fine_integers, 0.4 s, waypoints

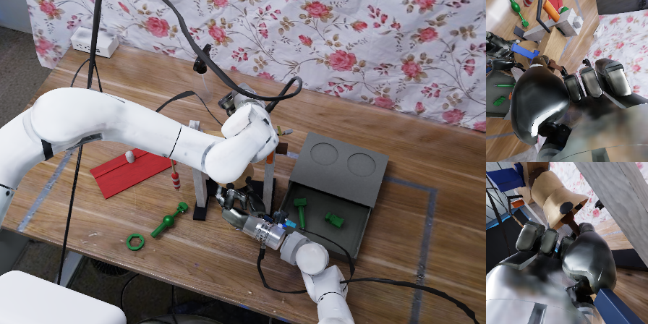R 582 -10 142, 87 45 17, 46 -89 0, 13, tips 4 -160 235, 4 -181 237, 9 -149 145, 31 -152 138, 49 -153 126. L 577 -14 335, -8 49 -87, 98 21 3, 32, tips -33 151 226, -33 194 224, -17 159 128, 3 162 122, 21 171 111. Camera -113 -283 1311, 53 19 -83, 33 -94 0
58198,-1029,14185,-17625,-4282,-21017,1253,424,-16035,23481,418,-18135,23689,913,-14924,14488,3073,-15190,13822,4940,-15306,12629,57721,-1440,33539,-16922,-21212,-4863,3212,-3341,15067,22632,-3295,19398,22431,-1698,15865,12797,317,16215,12205,2067,17073,11073

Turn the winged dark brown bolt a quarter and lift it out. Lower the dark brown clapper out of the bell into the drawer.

57143,-1353,9804,-19097,-4164,-19619,371,425,-16031,23483,418,-18137,23690,912,-14926,14485,3073,-15190,13822,4940,-15306,12629,57803,-1628,41413,-16970,-21267,-4906,1961,-3340,15065,22632,-3295,19399,22431,-1698,15865,12797,317,16215,12205,2065,17077,11070
